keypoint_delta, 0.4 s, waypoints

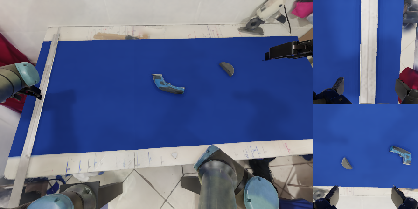R 370 331 311, -4 87 50, -99 2 -11, 88. L -577 693 334, 0 100 0, -100 0 -8, 88. Camera 760, 4 91 41, 100 -4 0

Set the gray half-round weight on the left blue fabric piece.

L500435501504500501495500500
